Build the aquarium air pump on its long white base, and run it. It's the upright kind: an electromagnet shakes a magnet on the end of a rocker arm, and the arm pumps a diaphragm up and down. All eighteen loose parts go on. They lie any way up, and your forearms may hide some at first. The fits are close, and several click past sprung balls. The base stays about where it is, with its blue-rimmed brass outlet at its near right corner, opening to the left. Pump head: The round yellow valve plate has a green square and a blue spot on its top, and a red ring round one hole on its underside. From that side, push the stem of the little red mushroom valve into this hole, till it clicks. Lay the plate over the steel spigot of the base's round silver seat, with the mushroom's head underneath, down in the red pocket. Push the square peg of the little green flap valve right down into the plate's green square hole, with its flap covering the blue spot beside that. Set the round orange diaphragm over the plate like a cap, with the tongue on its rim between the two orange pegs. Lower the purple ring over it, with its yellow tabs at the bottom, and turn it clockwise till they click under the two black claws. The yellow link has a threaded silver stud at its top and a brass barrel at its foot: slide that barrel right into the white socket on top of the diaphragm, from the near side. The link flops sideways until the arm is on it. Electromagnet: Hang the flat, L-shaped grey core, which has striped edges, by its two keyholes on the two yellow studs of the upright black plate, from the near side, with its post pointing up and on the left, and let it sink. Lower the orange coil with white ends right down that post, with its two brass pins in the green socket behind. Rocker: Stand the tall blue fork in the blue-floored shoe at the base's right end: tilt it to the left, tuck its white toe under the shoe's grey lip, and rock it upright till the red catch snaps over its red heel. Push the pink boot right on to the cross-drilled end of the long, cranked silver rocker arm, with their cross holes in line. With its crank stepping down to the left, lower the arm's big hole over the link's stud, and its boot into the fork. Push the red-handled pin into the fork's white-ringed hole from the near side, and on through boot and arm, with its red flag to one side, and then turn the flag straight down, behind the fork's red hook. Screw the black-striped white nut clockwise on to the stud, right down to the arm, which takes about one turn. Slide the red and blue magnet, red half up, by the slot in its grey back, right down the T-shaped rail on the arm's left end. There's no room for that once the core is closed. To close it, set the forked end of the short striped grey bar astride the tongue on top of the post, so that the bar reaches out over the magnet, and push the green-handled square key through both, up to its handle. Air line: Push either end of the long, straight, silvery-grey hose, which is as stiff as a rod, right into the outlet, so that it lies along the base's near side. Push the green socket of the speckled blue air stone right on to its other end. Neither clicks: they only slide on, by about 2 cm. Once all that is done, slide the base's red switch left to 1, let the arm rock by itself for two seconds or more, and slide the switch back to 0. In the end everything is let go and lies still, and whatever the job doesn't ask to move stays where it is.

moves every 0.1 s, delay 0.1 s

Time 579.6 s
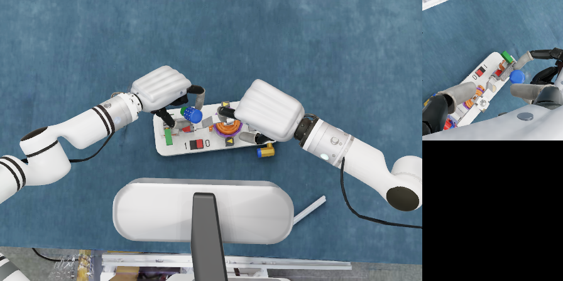C581 R508703286445581482426462556038e617676225 L490725296565562455558497581028e406648243

R479494495504494501500 L506486488496500494490
R490498498501497501500 L506486491497500494490
R497499499 L505488491497500494490
Re501496501 L504489491497500495490
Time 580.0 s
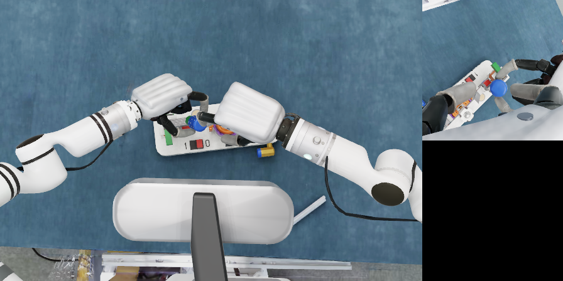C581 R501701284445581481423459550038e613678230 L493719290571551452557497582028e405646241

L503491493498500496490
L502493494498500497490
L502494495498499497490
L502494495498500497490
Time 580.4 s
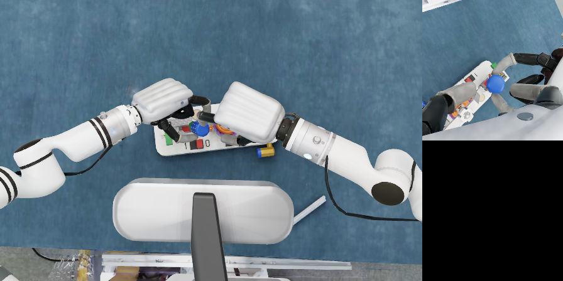C581 R501701284444581481424459550038e613678230 L494716288573546450557497582028e404646240

L502494496499500497490
L502494496499500498490
L501495497
L501497500
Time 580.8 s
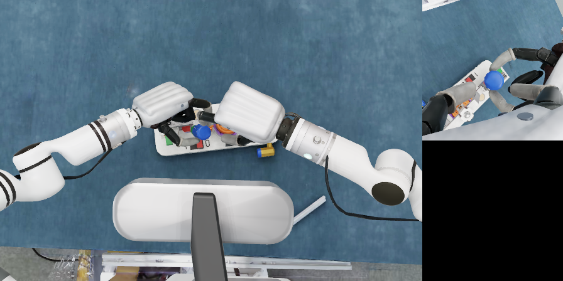C581 R501701284445581481424459550038e613678230 L494714286575543449557498582028e403645240

hold
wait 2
R495509500
R492515500
R491517500
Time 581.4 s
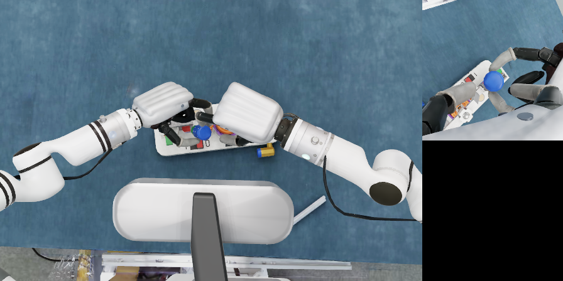C581 R500704284445581481423460550038e612679230 L495714286575542449557498582028e403645240

R494511501
R495509501
R495509501
R496509501
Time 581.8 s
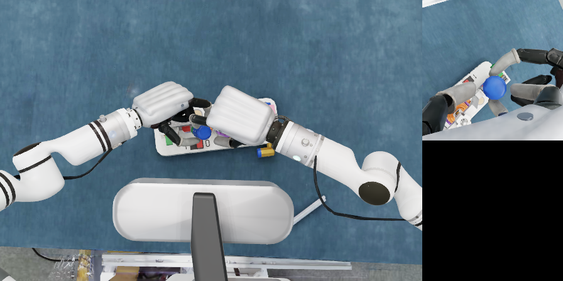C581 R498708284445581481423459550038e610682231 L495714286575543449557498582028e403645240

R496507501e494511497
R497505501
R498506501
R498507501
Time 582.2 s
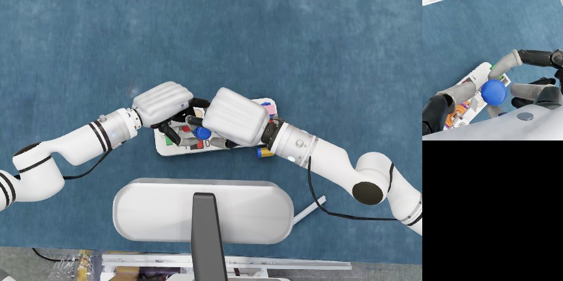C581 R496710284445581481423459550038e608685230 L495714286575542449557498582028e403645240

R498506501
R499504501
R500502501
hold
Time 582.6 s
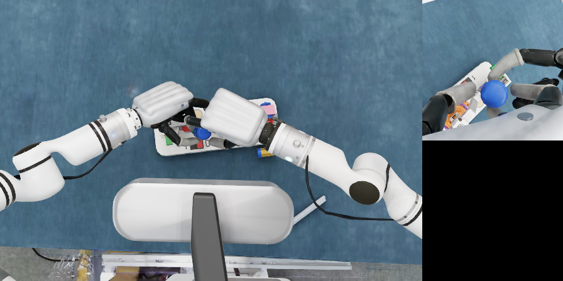C581 R495712284445581481423459550038e607687230 L495714286575542449557498582028e403645240

hold
hold
R500501501500500501460
R500500500500500501460
R500500499499500501477
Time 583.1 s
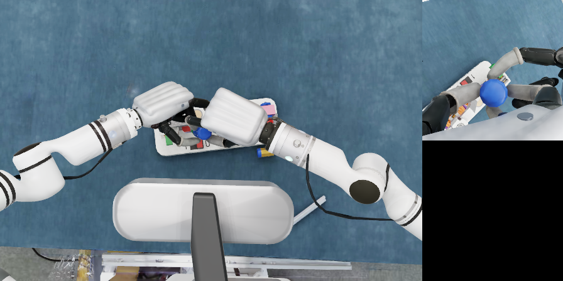C581 R496712285444581482424459550028e607688229 L495714286575542449557498582028e403645240

R500500499500500500477
R500500499500500500477e501498501
hold
hold
